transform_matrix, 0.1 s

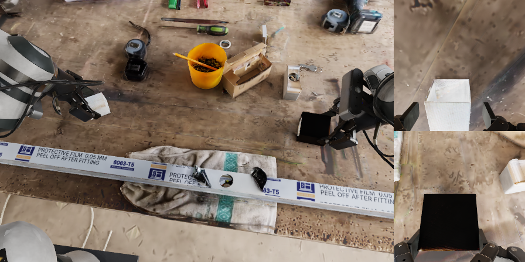R 445 -264 30, 9 46 -89, 98 -19 0, 77. L 467 393 25, 17 -30 -94, 87 49 0, 89. Camera 77 7 698, 44 9 -89, 12 -99 -5
right matrix: 0.166 0.982 0.089 0.445 0.870 -0.188 0.456 -0.264 0.465 0.002 -0.886 0.030; gripper: 0.077
left matrix: -0.456 0.874 0.167 0.467 0.822 0.486 -0.298 0.393 -0.342 0.002 -0.940 0.025; gripper: 0.089

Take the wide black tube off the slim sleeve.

right matrix: 0.059 0.998 0.013 0.455 0.960 -0.060 0.274 -0.263 0.275 -0.004 -0.962 0.047; gripper: 0.037
